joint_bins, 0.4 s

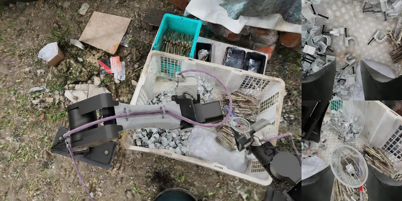R joints 57 74 7 51 10 2, 196 -114 405, 65 71 -27, 74 -68 1, 46. L joints -63 117 74 -42 -22 -79, 196 51 319, 37 10 -92, 28 -96 1, 40. Camera 58 16 1224, 17 18 -97, 27 -95 -13

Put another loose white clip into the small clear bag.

128 128 128 128 128 128 132 127 140 126 142 127 126 117
